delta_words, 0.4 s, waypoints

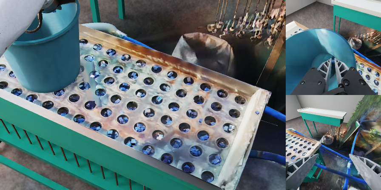R 471 626 411, 7 59 81, 100 -2 -7, 82. L -254 617 776, -7 78 62, 99 1 11, 8. Camera 865, -1 79 61, 100 2 0

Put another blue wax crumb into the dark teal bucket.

L left 38 down 49 away 5 ccw 1 close 8
